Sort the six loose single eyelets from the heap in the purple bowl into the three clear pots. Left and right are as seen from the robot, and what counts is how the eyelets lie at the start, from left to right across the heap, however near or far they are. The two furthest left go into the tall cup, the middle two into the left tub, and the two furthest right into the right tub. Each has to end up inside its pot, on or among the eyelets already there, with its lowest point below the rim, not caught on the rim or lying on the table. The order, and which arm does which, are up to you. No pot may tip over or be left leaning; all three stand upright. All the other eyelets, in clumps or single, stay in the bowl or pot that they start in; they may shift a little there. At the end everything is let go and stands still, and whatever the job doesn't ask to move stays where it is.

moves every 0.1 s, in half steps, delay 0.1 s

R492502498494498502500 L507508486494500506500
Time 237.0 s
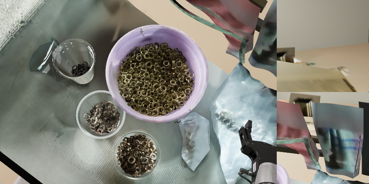C575 R566645268531556577593499464065e496609182 L446615381574526562564502423065e381607279

R486504497488498503500 L518516472490500511500
R480506499486496504474 L529526456490502514473
R475506497486496504474e524490478 L530532447490502514473e494506475
R476506496487496501484e522488472 L528532451491502513483e485504476
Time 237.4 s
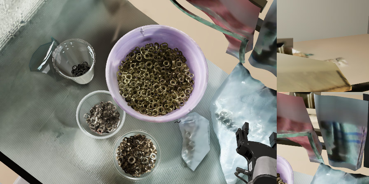C575 R561646268527564572594501465041e497608181 L452619372572536559563500422041e382608276

R480508487486496500500 L520530454493500512500
R473512487485496503500 L527530449491498513500
R465512494486496504500 L534534442490500514500
R463510495486496504500e514494489 L534532442490502514500e498502489
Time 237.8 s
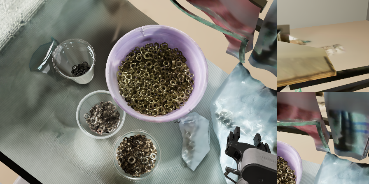C575 R556648265524571566594498467039e500607178 L457625362568547557563502423038e383609272

R459510495486496504500e517492486 L536530441489502512500e491500497
R465512487485496503500 L527532449491500515500
R465514487483496504500 L529532448490500514500
R461512492483496504500 L537530443490502514500e519500500
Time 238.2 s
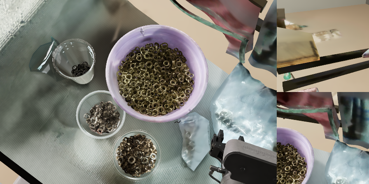C575 R548651264520579559595499469039e502606178 L464632350563557552563501422038e386610270

R460508497485494503500 L537530443488502515500e514498510
R459510495486494504500e522494505 L532528446491502515500
R459510495486496504500e524492504 L535528447490500514500
R466510491483496504500 L535530444490502514500e516494525
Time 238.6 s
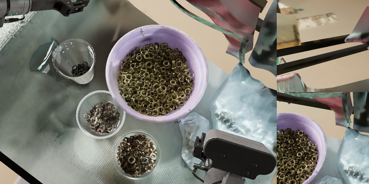C575 R540653263516584551596499472039e504606180 L470638340558567547563501422038e390610271

R467510493485496503500 L535532447491502515500e517492530
R465508494488496503500 L531534452491502515500
R463510495486496504500 L534532450490502514500
R467508497486496504500e524492518 L536532446489502512500e528488529
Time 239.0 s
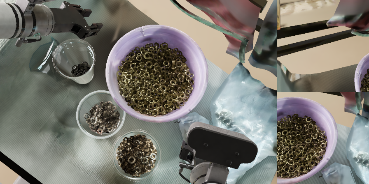C575 R532655260512590541597499474039e508605184 L478646327549577540563500422038e395608276

R473506498488496503500e525490517 L538532447491504513500e529486531
R480506494488496503500 L534534452493502514500
R488504496494498502500 L520518473495502508500
R493502500494496502500 L519514474496504505500e515488524
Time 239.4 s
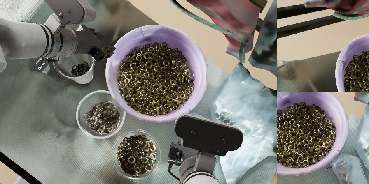C575 R528657260509593534597499476039e511604188 L484652318544583534561500421038e401606281

R490502499492498503500 L519522471495500508500e517484527
R491500501494498502500 L520522473495502508500
R493502500e516492506 L518516476496502505500
R494502499497498502500e517492504 L515514479496500505500
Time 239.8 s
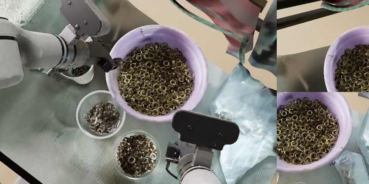C575 R526657260507595531597500477039e513604190 L487657313539586531561500421038e405603284

L512506485e508482531
L509506487497502502500e506480539
L505506497498502504500
L506508494498500504500
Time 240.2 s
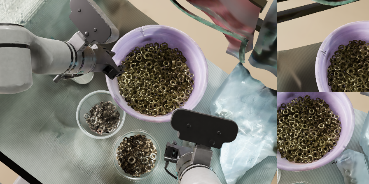C575 R526657259506595530598500478039e514603190 L489659310537588529561500421038e408600288

L508506490496500505500e515480524
L509508487496500505500e517474530
L509504496499502503500
L505502497
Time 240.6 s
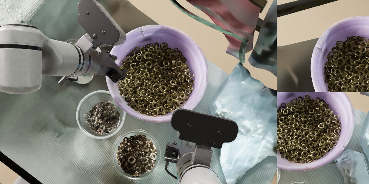C575 R526657259507595530598500478039e514603190 L490660308535590527561500421038e410597291

hold
Le503494508
Le503494508
hold
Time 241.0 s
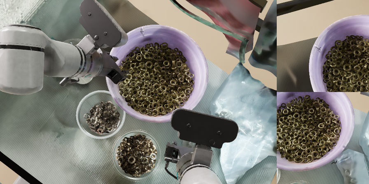C575 R526657259506595530598500478039e514603190 L490660308535590527561500421038e411597292

hold
hold
L508510509
L517520520
L529530531e523474521
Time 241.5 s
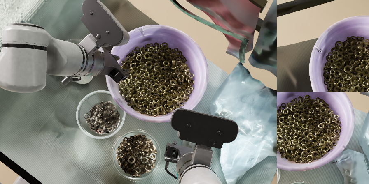C575 R526657259506595530598500478039e514603190 L492663310534590527561500421038e412595293

L539538535e533466522
L532528534
L530534528
L533546529
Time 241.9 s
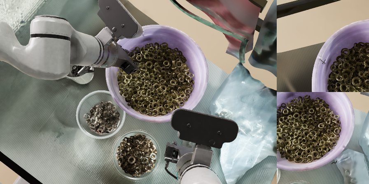C575 R526657259506595530598500478039e514603190 L498671317534590527561500421038e418591294

L528538522e542474495
L524530511e536476493
L519530511
L510526505
